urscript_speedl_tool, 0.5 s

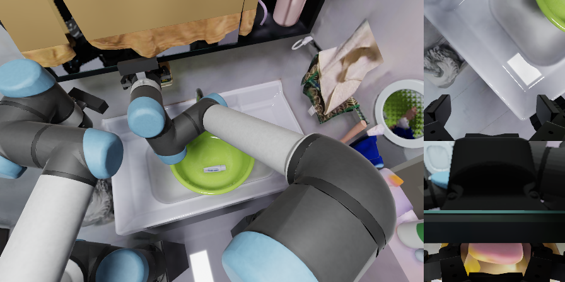R -199 522 495, -22 42 88, 97 -1 25, 53. L -325 582 259, -2 100 -1, 90 1 -43, 85. Camera 1011, 0 90 43, 100 0 0

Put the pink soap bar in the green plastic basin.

speedl(in_tool([0.008, 0.002, -0.012, 0.00, 0.12, 0.02]), a=5) # right
rq_move(217) # right
speedl(in_tool([0.000, 0.000, 0.000, 0.00, 0.00, 0.00]), a=5) # left
rq_move(0) # left
